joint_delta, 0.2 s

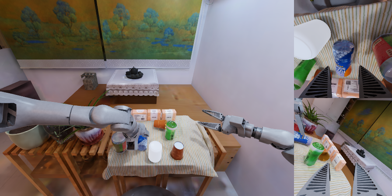R joints -40 -66 -67 -48 49 63 36, 449 -332 172, 68 71 -18, 66 -49 58, 74. L joints -6 52 106 -125 59 -2 -59, 386 51 85, 53 -18 -82, 11 98 -14, 82. Base. Camera -120 30 646, 86 -2 -51, -2 -100 1

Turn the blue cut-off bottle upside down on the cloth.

R500500500500500500500501 L523475509539519511517501 B500500500
